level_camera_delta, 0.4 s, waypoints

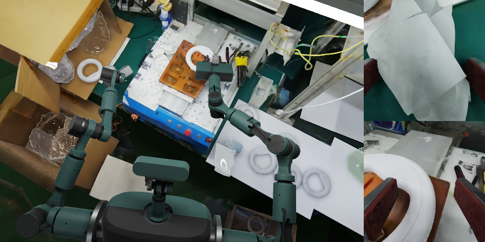R 143 1030 594, 7 50 86, 100 0 -8, 47. L -356 1258 620, -33 83 46, 79 -2 61, 72. Camera 1275, 0 96 28, 100 0 0

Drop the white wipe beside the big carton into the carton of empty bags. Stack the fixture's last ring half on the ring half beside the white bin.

R498508502501499499461 L498502499499500499428
